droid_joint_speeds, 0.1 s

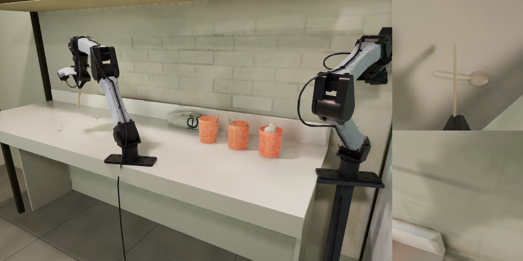R joints -42 40 66 -66 -35 -25, 193 -447 306, 85 -1 -53, -2 -100 -1, 98. L joints 49 122 133 -71 0 -89, 330 787 233, 32 38 -87, 57 65 50, 1. Camera -943 -29 478, 93 16 -33, 17 -99 -1

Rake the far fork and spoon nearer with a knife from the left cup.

[0.00, 0.00, 0.00, 0.00, 0.00, 0.00, 0.00, -0.16, -0.11, -0.54, 0.43, 0.01, 0.00, 1.00]
